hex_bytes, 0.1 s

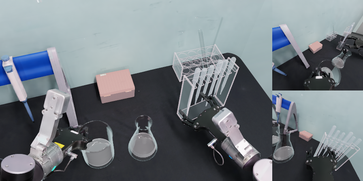R 162 678 471, -55 8 83, 77 -34 54, 69. L -144 681 393, 31 57 76, 92 1 -38, 8. Camera 799, 0 79 61, 100 0 0

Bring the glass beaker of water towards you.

8008008008008008000007E37FC80B800800800FFF
